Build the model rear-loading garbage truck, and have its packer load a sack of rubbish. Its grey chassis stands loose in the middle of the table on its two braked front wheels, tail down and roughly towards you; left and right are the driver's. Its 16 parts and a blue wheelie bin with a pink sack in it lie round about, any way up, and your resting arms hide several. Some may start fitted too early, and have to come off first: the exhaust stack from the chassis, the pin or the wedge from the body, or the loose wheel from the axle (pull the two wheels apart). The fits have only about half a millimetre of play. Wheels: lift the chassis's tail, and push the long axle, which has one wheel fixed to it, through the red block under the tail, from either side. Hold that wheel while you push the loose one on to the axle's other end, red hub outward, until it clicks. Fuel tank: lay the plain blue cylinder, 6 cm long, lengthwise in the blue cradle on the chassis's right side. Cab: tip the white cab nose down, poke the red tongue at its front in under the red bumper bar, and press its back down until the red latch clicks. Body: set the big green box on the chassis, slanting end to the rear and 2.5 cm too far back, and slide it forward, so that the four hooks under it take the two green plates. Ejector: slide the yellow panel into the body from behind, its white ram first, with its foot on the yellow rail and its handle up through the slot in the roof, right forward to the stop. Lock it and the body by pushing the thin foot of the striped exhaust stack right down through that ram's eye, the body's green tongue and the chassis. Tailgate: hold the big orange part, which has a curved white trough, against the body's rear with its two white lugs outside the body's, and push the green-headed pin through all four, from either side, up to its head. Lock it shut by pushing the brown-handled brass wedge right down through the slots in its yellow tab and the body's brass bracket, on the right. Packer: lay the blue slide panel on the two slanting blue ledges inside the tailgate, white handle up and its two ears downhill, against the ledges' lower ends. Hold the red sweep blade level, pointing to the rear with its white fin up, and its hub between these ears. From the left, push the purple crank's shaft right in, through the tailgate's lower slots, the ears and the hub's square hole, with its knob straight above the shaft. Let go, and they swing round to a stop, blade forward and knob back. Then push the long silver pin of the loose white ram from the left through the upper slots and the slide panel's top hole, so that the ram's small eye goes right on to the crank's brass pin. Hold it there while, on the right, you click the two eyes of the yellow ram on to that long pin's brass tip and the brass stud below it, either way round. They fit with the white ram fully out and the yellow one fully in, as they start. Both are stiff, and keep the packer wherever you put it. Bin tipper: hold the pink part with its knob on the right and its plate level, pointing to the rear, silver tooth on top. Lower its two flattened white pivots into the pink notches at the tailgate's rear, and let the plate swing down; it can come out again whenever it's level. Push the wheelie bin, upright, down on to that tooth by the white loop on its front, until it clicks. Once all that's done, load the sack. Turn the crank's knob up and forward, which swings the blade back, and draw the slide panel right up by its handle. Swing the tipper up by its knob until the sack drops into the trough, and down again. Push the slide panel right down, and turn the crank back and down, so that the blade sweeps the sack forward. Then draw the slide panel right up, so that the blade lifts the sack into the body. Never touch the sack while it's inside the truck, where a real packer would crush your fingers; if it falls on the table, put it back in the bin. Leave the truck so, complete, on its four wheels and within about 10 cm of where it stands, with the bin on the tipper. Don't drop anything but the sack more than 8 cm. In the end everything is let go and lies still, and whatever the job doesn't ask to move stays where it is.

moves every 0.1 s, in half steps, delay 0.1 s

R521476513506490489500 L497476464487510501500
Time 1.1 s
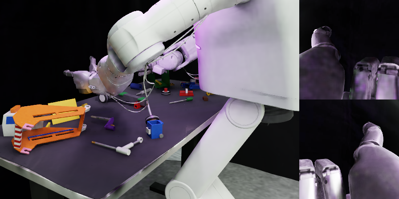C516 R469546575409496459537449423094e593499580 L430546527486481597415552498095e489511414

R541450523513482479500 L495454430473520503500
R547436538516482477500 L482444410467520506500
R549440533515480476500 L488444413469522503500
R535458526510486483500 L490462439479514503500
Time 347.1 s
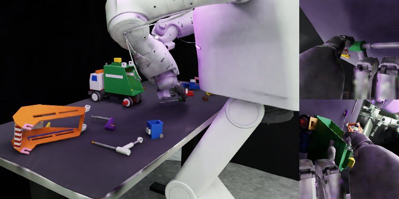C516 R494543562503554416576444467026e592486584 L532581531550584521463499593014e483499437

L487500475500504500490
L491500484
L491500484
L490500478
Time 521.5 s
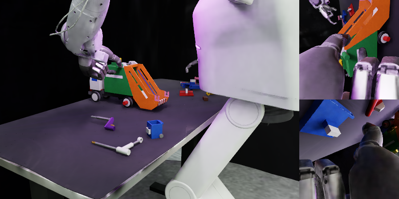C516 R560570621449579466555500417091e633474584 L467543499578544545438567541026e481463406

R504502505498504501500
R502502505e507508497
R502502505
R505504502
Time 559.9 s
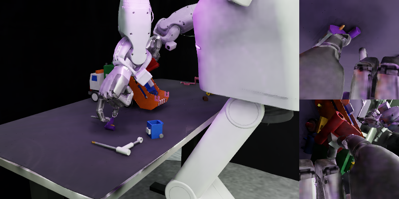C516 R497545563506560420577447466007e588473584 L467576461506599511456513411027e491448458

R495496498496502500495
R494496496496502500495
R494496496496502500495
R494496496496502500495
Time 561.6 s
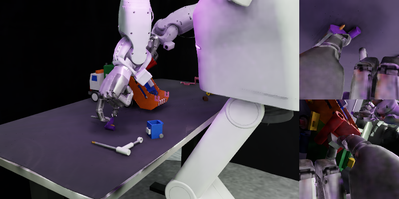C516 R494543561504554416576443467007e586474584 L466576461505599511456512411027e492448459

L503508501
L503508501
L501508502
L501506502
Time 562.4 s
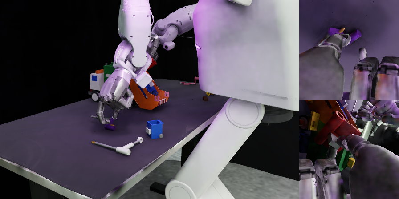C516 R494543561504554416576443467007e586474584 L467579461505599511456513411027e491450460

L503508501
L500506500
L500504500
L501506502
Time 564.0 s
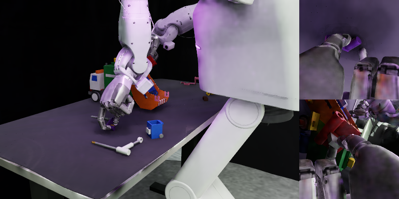C516 R494543561504554416576443467007e586474584 L467584462505599511456513411027e490455461

L500504500
L500504500
L502504499
L502504499
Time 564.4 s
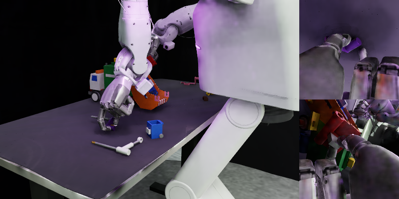C516 R494543561504554416576443467007e586474584 L467584462505599511456512411027e490456461

L501506502
L501506502
L500506500
hold
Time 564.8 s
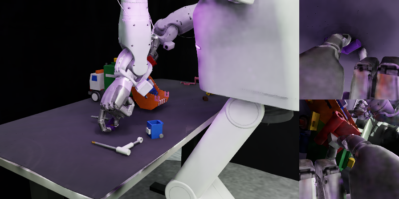C516 R494543561504554416576443467007e586474584 L467586462505599511456512411027e490457461

hold
hold
hold
L502500499500500500472
L501500502500500500472
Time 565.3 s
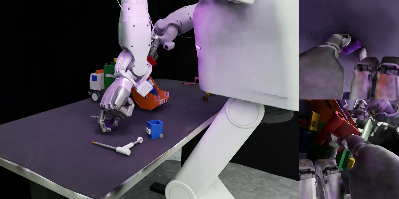C516 R494543561504554416576443467007e586474584 L467586462505599511456513411012e490457461

L500500500500500500490
L500500500500500500490
L500500500500500500490
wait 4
R500494511 L500494500
R500486520 L500488500
R500484524501498502495 L500486500
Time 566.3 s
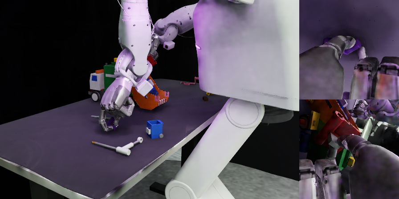C516 R494542563504554416576443467007e586473584 L467585462505599511456513411012e490456461

R502484523 L500486500
R501484522503498501495 L500486500
R500484524503498503495 L500486500
R501484522 L498486501
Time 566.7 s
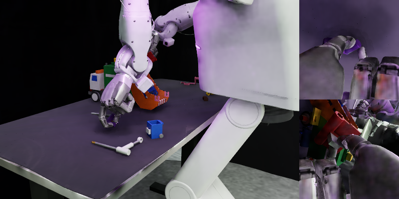C516 R494538569504555416577445468007e586472584 L468582462505599511456513411012e491453461

R507490501508486508495 L500482509501514497490
R512496484516476512495 L501480517501526497490
R509498485512484508495 L499486513499520498490
R507500486508488508495 L500494511499516498490
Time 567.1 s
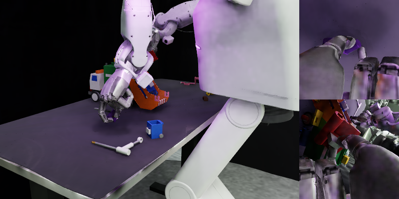C516 R496537567510561422583452473007e586471584 L468578465509599511446514417012e493450462

R510504478510484509495 L500498511501520497490e497496493
R511506475513484510495 L501498513501522497490e493498488
R507504482508488508495 L501498508500514500490
R507502482508488508495 L502500510500516500490
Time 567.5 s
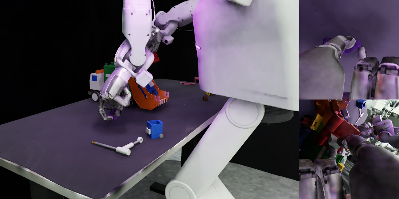C516 R498538563514567427588459479007e587469584 L468578467511599509435514425012e493449461

R507504477510484509495 L499500513501520497490
R509504476513484510495 L499500513501520497490e496498491
R507504482510488507495e511506504 L500498509500516500490e492498486
R508504483508488508495e511508504 L501498508501516497490
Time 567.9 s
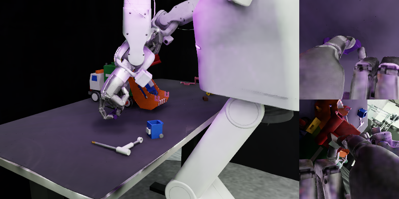C516 R499538558517574435593466486007e588468584 L468578469513599508425515435012e493448461

R512508477510486509495 L501500513501520497490
R511504475511484510495 L501500513499520498490
R506502484510488507495 L500500511499516498490e493500490
R507504482510488507495 L500498511502516499490e491500484
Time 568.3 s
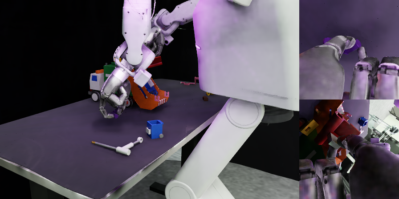C516 R501540554519579442596472493007e590468585 L468578472516598506417517446012e493448462

R509506476510484509495 L500498511502518499490
R509504476510484509495 L501500513501522497490
R507502482508488508495 L500500511499516498490
R507504482510488507495 L500498509499516498490e493500488
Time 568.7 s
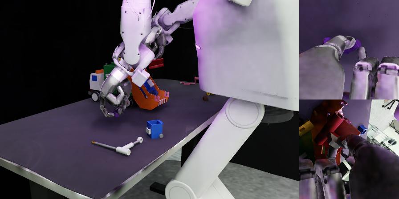C516 R503540549520584450597478502007e590467585 L469578474518598504411519458012e493448460

R509506476512484508495 L500498511501520497490e490500483
R508504474511482510495 L499500513501520497490
R505502482508488508495 L499500512500516500490
R507504482508488508495 L500498511500516500490
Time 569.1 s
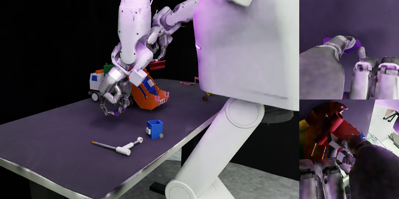C516 R505541544520589459598483511007e590466585 L469578476520598502406520471012e492448459

R509506476510484509495 L501498513501520497490e492500486
R511504475513484510495 L501500513501520497490e489500481
R507502482510488507495 L500500509502514499490
R507504482508488508495 L500500511501516497490
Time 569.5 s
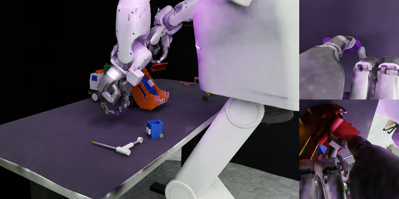C516 R506542540519593468597487520007e590464584 L469578479521598500404521484012e492448458

R509506476510484509495 L500500511499520498490
R508504474512484508495 L501498513499522498490
R506502480508488508495 L502498510501516497490e489502481
R507504482508488508495e500502500 L500500509502514499490e484504474
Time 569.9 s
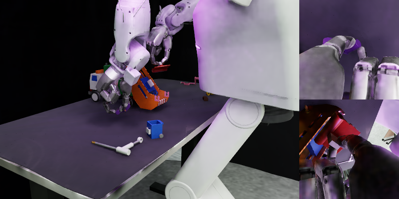C516 R508543535516596477595491529007e589463584 L469578481523597496403523498012e492448459

R508506479510484509495 L499500512501518497490
R510506474513482510495 L502500514499522498490
R506504480510488507495 L500500509500516500490
R507502482508488508495 L500500509501516497490e490504483
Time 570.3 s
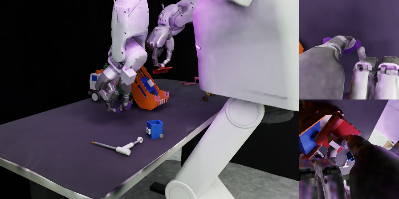C516 R510544530513598486592494539007e588463584 L469578483523597494403524511012e491448457

R509504476510484509495 L501500513501520497490e487504480
R510504474511484510495 L501498513501520497490
R506504480508488508495 L502500510499514498490
R507504482510488507495 L500500509500516500490
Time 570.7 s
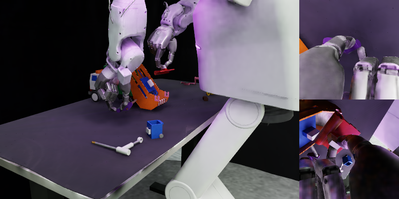C516 R512545525507600494588496548007e587462583 L469577486524597491406525523012e489449455

R509504476510484509495 L501500513501520497490e493504488
R510504474510482509495 L501500513501520497490e491504484
R506504480510488507495 L500500509500514500490
R506504480510488507495 L501500508499516498490
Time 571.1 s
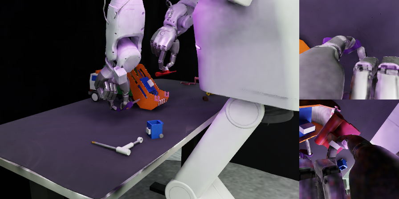C516 R513546521502600502582497557007e584460582 L470577488523597488410526536012e489449454

R510506478510484509495 L501500513501520497490
R511506475510482509495 L501500513501522497490e494506492
R506504480508488508495 L501500508499516498490e493504488
R505508482508488508495
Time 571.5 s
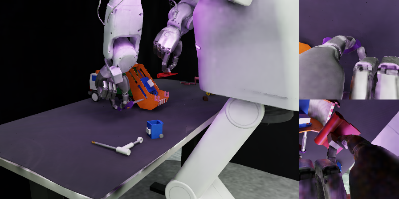C516 R515547516495599509576498565007e581459580 L470577490523596485417528548012e488450454

R509514481510486509495
R508516479510484509495
R506514480510486507495
R503516488505492502495
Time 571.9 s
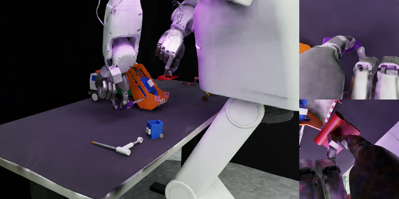C516 R516550512488598515569497572007e578459579 L470577491523596485417528548012e488450453

R501520497 Le492502486
R499520503 Le491504484
R498518501501498502495
R498514501
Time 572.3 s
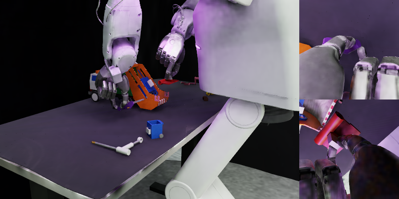C516 R516554512488598516568496573007e576461578 L470577491523596485417528549012e487450452

R500512500
R500512500
R498512501
R498510501
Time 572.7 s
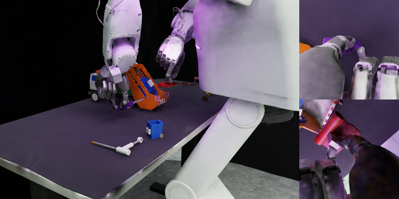C516 R516556512487598517568496573007e575462578 L470577491523596485417528549012e487450452

R500510500501498502495
R500508500
R500508500e490494493
R500508500e490492491
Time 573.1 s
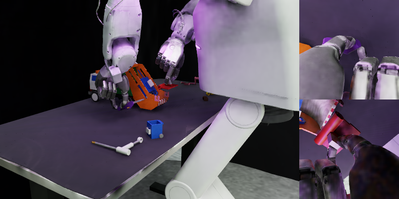C516 R516558512487598517567496574007e574463577 L470577491523596485417528549012e487451452

R497506499
R497506499
R500508500
R500508500
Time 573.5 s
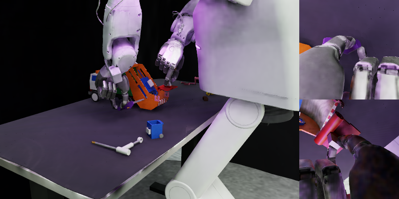C516 R516560512487598517567496574007e573462576 L470577491523596485417528549012e487451451

R500506500 Le496502491
R500506500502498499495 Le496502491
R500508500
R500506500
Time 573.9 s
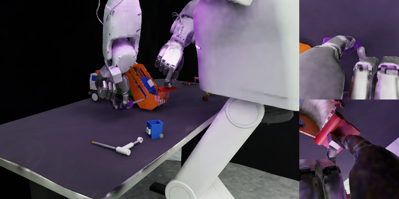C516 R516561512487598517567496574007e572463576 L470577491523596485417528549012e487451451

hold
Re496492495
Re496492495
hold
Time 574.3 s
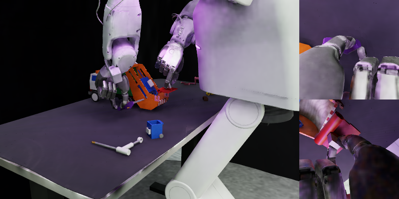C516 R516561513487598518567496574007e571462576 L470577491523596485417528549012e486451451

hold
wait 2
R498502501
R496504502
R495504504
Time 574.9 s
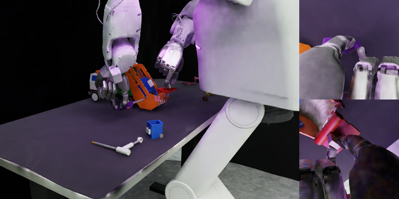C516 R515562513487598518567496574007e571462575 L470577491523596485417528549012e486451450

R495504504
R496504502
R496504502
R495504502
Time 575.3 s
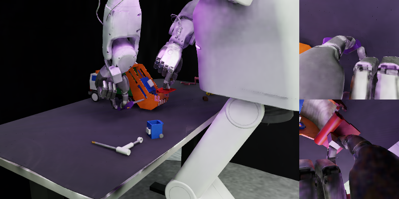C516 R514562513487598518567496574007e571463575 L470577491523596485417528549012e486451450

R495504502
R495504502
R495504502e492492492
R497504503e492490492
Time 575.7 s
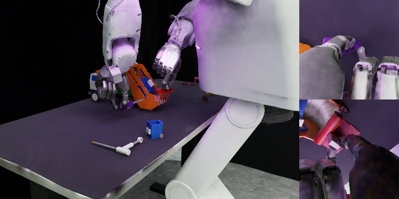C516 R513563514487598517567496574007e570463575 L470577491523596485417528549012e486451450

R495504504
R495504502
R495504502
R496504502500502500495
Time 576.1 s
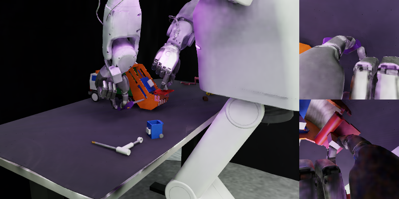C516 R512564515487598518567496574007e569462574 L470577491523596485417528549012e486451450

R496504502
R495504504
R495504504
R495504502
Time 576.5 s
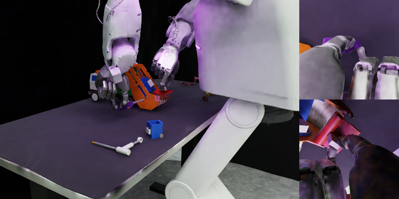C516 R511565515487598518567496574007e569463574 L470577491523596485417528549012e486451450

R496504502
R496504502
R495504502
R495504502
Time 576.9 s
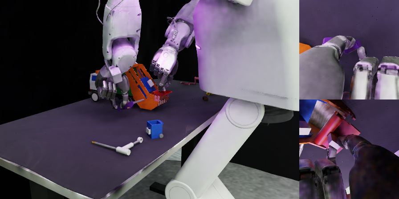C516 R510565516487598518568496574007e568463574 L470577491523596485417528549012e486451450

R495504504
R497504503
R496504502
R495504502e492494492
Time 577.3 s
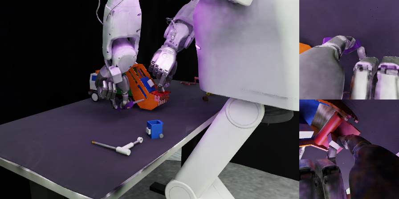C516 R509566516487598518567496574007e568463573 L470577491523596485417528549012e486451450

R495504502e492494492
R495502502
R495502502
R495504502
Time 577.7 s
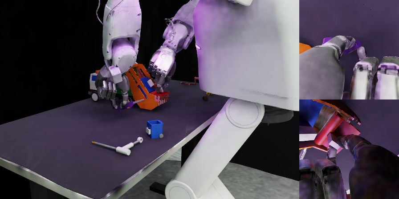C516 R508567517487597518567496574007e567463572 L470577491523596485417528549012e486451450

R495504502
hold
R497502499
R495502498
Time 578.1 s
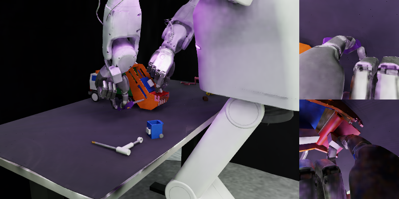C516 R507567517487597518567496574007e566463572 L470577491523596485417528549012e486451450

R496502500498496501495
R496502502496494502495
R495504504496494502495
R496504506498494501495
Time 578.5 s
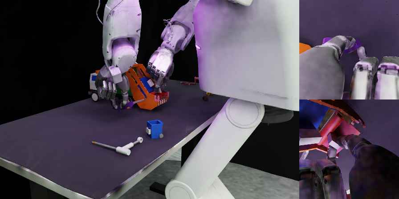C516 R506568517485598515565498576007e566464572 L470577491523596485417528549012e486451450

R498504505498492501495
R496502506496492502495
R498502505
R498502505498496501495e492488492
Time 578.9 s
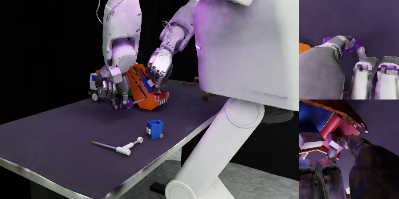C516 R505568519484598513561500579007e566464572 L470577491523596485417528549012e486451450

R496504506498494501495e489488490
R493502505499494503495
hold
R497502503
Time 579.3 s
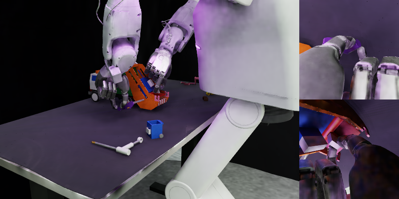C516 R505569519482598511558501581007e565463571 L470577491523596485417528549012e486451450

R495502504
R496504502
Re492492492
Re492492492
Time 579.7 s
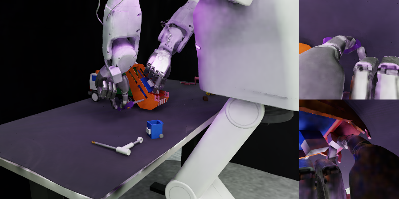C516 R504569520483598511558501581007e565463571 L470577491523596485417528549012e486451450

hold
hold
hold
L502500504503500501490
L502498505504500500490
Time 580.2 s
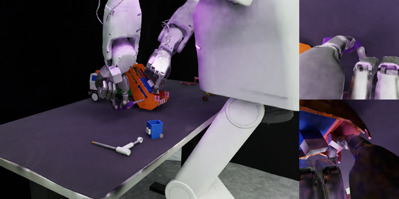C516 R504569520482598511558501581007e564463570 L470577491523596485417527549012e486451450

L505498507506502499490
L502500505
L502500504504500498490
L502500505504500500490
